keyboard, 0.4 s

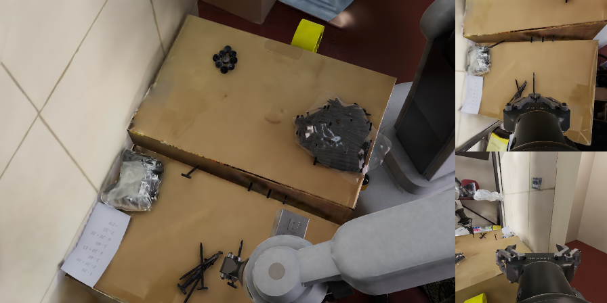R 17 764 773, -74 25 -62, -64 -1 76, 102. L 12 913 174, -22 95 22, 92 27 -28, 3. Camera 961, 0 92 40, 100 0 0

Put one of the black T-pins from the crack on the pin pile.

L> a7 f22 s4 i1 j1 x3
